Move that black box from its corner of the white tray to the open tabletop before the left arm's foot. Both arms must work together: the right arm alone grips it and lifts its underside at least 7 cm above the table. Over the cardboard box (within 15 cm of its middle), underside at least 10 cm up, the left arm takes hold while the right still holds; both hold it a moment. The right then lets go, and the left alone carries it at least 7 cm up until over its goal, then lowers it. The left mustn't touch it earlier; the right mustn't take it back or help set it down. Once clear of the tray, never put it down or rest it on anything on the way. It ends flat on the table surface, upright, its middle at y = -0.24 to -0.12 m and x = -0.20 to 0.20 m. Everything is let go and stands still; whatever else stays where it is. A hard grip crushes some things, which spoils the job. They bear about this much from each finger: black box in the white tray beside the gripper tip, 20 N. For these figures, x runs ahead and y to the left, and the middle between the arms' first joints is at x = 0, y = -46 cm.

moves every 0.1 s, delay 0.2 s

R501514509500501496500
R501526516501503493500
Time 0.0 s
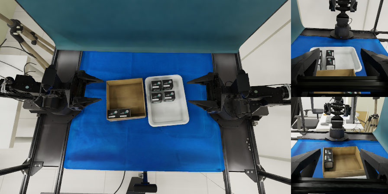C574 R545627292400501504504499600069 L461628294600500500500495400070

R501525517503503493500
R500528519505501492500
R501527516504499492500
R502545527504500487500
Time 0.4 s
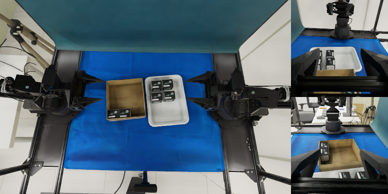C574 R546635297400508506506500600069 L461628294600500500500495400070

R503560534503496480500
R504568538501493475500
R505567538499492472500
R503558534499490473500
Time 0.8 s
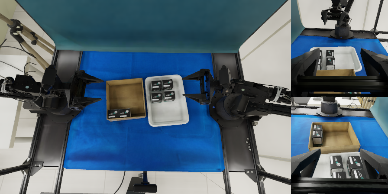C574 R547654309404529505504497600069 L461628294600500500500495400070

R501547530499491478500
R501540528500493481500
R500530523500495485500
R499523518501496488500
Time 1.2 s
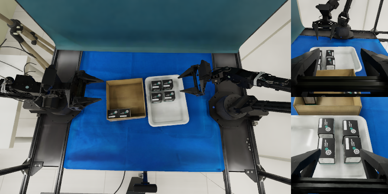C574 R549673319418557493492501600069 L461628294600500500500495400070

R499510512501498493500
R499502508
R498497506
R498496506
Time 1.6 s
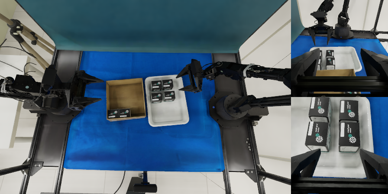C574 R549680322426566489488502599069 L461628294600500500500495400070

R497495505
R498495504
R498495503
R498496502
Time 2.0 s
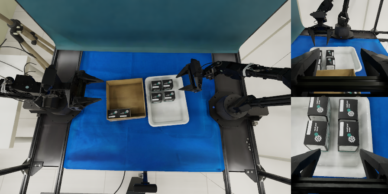C574 R549680322426566490488502599069 L461628294600500500500495400070

R499497502
R500498501
hold
hold
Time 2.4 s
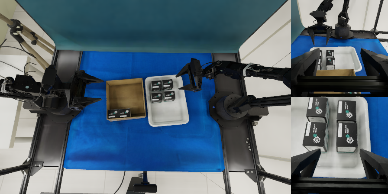C574 R549679323425566491489501599069 L461628294600500500500495400070

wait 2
R492507502
R484514503
R480520503500501499500
R479523501
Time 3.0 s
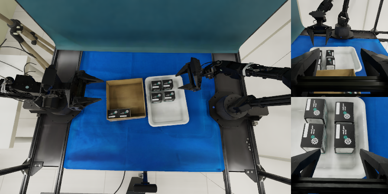C574 R546681325424565492490501600069 L461628294600500500500495400070

R482522500
R485520499
R490516498
R492513497
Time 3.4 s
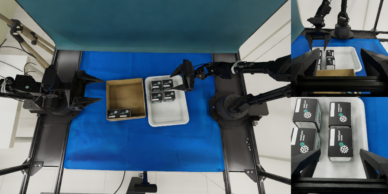C574 R540687326425565493491501600069 L461628294600500500500495400070

R495508497500499500495
R498505497500499500495
R500504496500499500494
R500503496500499500494
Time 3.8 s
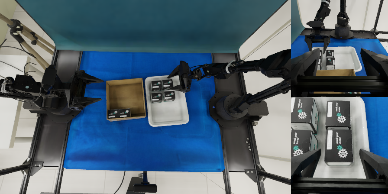C574 R538690326424565493492501600065 L461628294600500500500495400070

R500503495500499499494
R500503494500498499494
R501503495499498499494
R502503497499499499494
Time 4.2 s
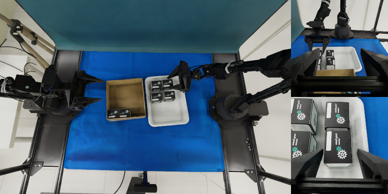C574 R538690326424565493492500600058 L461628294600500500500495400070

R501501499500500500494
R501501499499500500494
R501501499500500500494
R502502499500500499494
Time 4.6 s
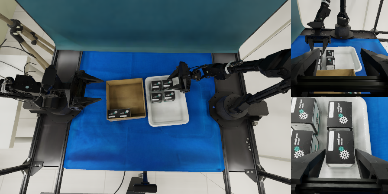C574 R538690325424565493491501600050 L461628294600500500500495400070

R501501499500500500494
R501501500500500500495
R501501500500500500495
R501501500500500499507
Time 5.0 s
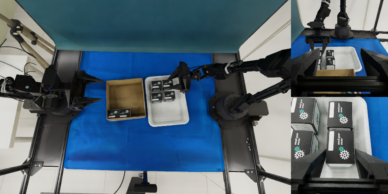C574 R538690325424565493491501600047 L461628294600500500500495400070

hold
hold
hold
R501489500
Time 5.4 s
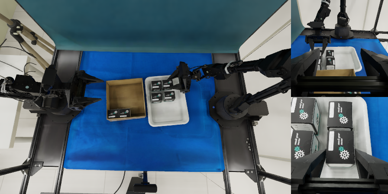C574 R538690325424565493491501600047 L461628294600500500500495400070

R503479500
R503459501
R503443503502500502500
R493432500503499504500
R484429498504499505500
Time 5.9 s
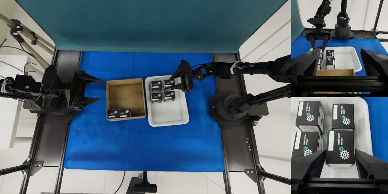C574 R540681323426567491492505600047 L461628294600500500500495400070

R463443487504499504500 L510510504500499510500
R446457477504498502500 L520519507501497520500
R434473471504498502500 L528525511501496527500
R431483470503499502500 L530527514501496529500
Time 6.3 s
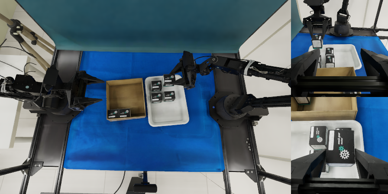C574 R532664320425566492493504600047 L463631294600510500500495400070

R435488474503500502500 L530527514501496530500
R439489477503500503500 L530528514501497530500
R446488481503500503500 L530526514501498529500
R452488483502500504500 L529524514500498528500
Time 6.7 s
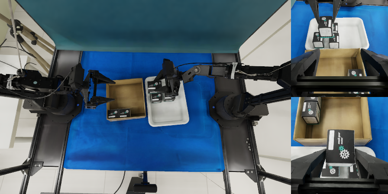C574 R511662309426567492492503600047 L473642298589545503505498400070

R462488487502500504500 L524519513500498524500
R468487490502500503500 L519514511500499519500
R478487496502500503500 L511505508500499510500
R485485499502500504500 L505498506500499503500
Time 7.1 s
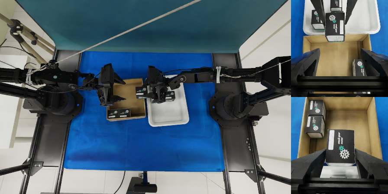C574 R499663303427568493492502600047 L482651301570571504506500400070

R490485501501500505500 L502494504
R492486502501501505500 L501494503
R492486501501501504500 L502493504
R493487501501501504500 L502493503
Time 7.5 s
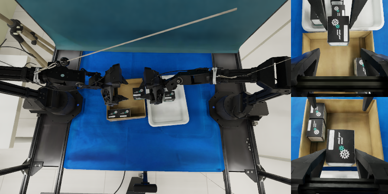C574 R497663303427568493492501600047 L483653301567574504507499400070

R493487501501500503500 L501495503
R496491500 L500497503
R498495499 L500497502
R499497500 L500498500
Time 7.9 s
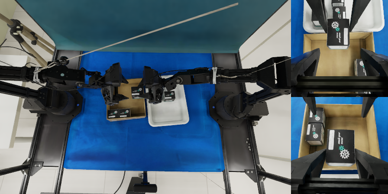C574 R496660304425566494492500600047 L483652302567574505507500400070

R500498500 L500498500
hold
hold
hold
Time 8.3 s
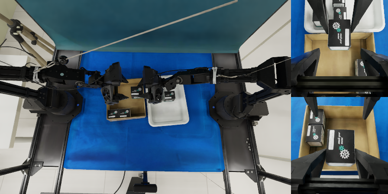C574 R495660303425566494492500600047 L483651302568573505507500400070

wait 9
L506510501
L511520503
L514529503
L513534503
L510534503
L508531503
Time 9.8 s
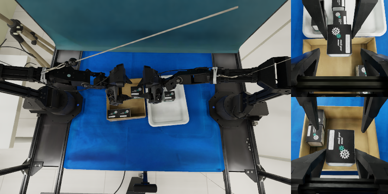C574 R495660303425566494492500600047 L489657303570572505507500400070

L505525501
L502521501
L499515500500500502495
L496512500500500503495
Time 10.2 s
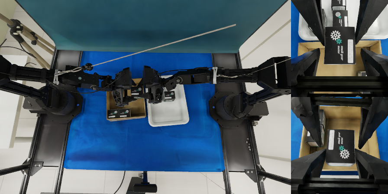C574 R495660303425566494492500600047 L492663303570572505507500400070

L495509500500500503494
L495508500500500502494
L495508500500499502494
L495508500500499502494
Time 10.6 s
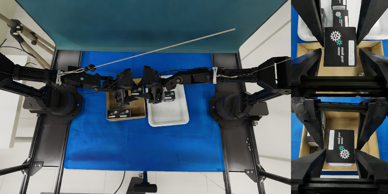C574 R495660303425566494492500600047 L493664303569572505507500400062

L496507499499500502494
L498504499499500501494
L498503499500500501494
L499501500500500501494
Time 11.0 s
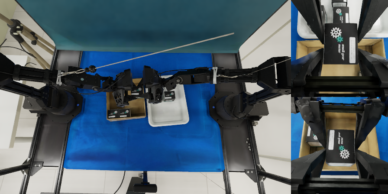C574 R495660303425566494492500600047 L492666303568573505507500400053

L500501499500500500494
L501499500500500500494
L500500499500500500494
L500500500500500500495
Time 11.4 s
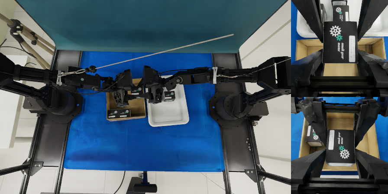C574 R496660303425566494492500600047 L491666303568573505508500400048

L500500500500500500495
L500500500500500500507
hold
hold
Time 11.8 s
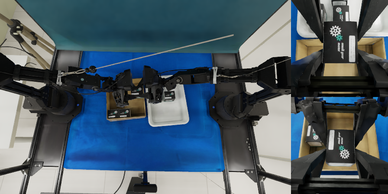C574 R496660303425566494492500600047 L491666303568573505508500400047

hold
hold
R500500500499500500523
R499499499499500501523
R500501500500500500515
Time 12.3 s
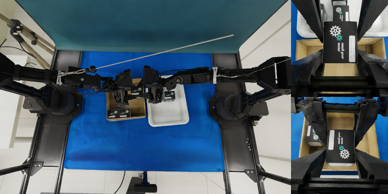C574 R496660303425566494492501600055 L491666303568573505508500400047

hold
hold
hold
hold
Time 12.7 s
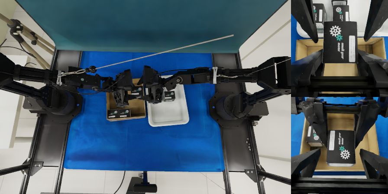C574 R495660303425566494492500600069 L491666303568573505508500400047

R511490501 L491499493500503500500
R522481501 L483500487501506500500
R530475502 L467500476502511500500
R533478503 L456499466502515500500
R529483503 L446499458501519500500
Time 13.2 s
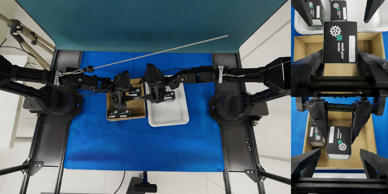C574 R500653303424564494492500600069 L486667300568574502502501400047

R524489502 L441500455501520501500
R515497501 L439501454500521501500
R508504500 L438502453500522501500
R504509500 L437504454500523501500
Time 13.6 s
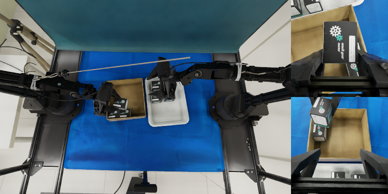C574 R508645304423564494492499600069 L467666285566574487478503403047

R503509501 L437505454500524501500
R502509501 L439510456499524501500
R501506500 L440514457499525502500
R501505500 L454529468499518502500
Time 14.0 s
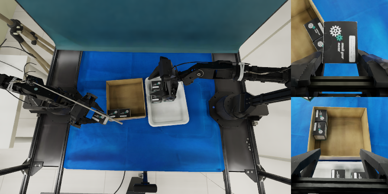C574 R509646304424565494492500600069 L445666269561573468451503413047

R500505500 L466543477499511502500
R500503500 L484550489500504501500
R499503500 L493551496
R500503499 L498548501
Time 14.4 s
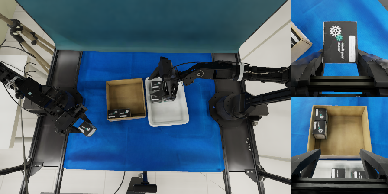C574 R509646304424565494492500600069 L432677260554572457438500422047

L499544502502499500500
L498537501
L497531502501501501500
L497524502
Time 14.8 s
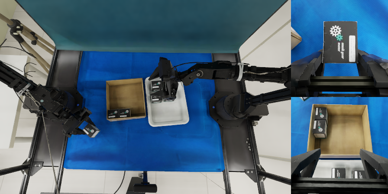C574 R509647304425566494492500600069 L432692260555572458439501421047

L496519503500501502500
L496512503
L497507504
L497505504
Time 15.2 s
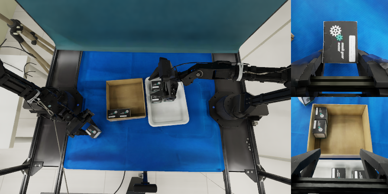C574 R509647304425566494492500600069 L432697259554572457437501422047

L497504505
L497504504
L497504505
L497503504
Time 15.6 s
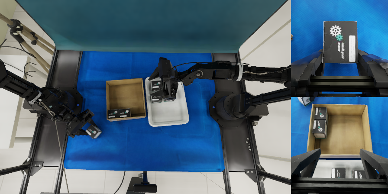C574 R509647304425566494492500600069 L432697259554572457437501423047

L498502502
L498503502
L498502502
L498502502
